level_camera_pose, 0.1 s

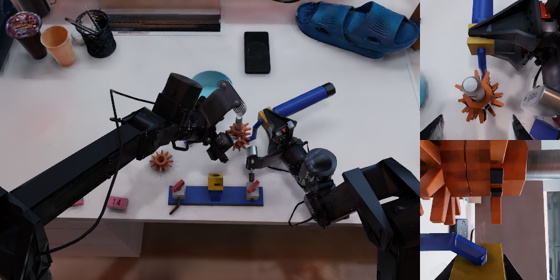R 112 750 443, -48 1 88, -1 -100 1, 34. L 17 703 388, 61 72 34, 49 -1 -87, 53. Camera 843, -2 89 46, 100 3 0
R528688361452501588499400501034 L504676347561572534549499413053

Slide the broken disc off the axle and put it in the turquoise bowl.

R528688361452501588499400501023 L504675347562571534548499412054
